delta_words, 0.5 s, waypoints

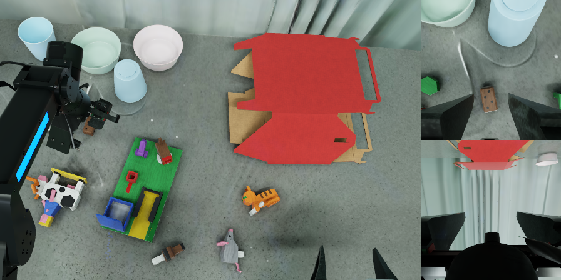R 271 619 82, 3 15 99, -100 1 3, 83. L -200 787 408, 8 95 30, 93 4 -37, 45. Camera 853, 8 91 40, 100 -8 0

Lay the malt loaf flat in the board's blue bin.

R right 0 L left 9 down 17 near 14 tipnear 5 ccw 13 tipright 1 close 1
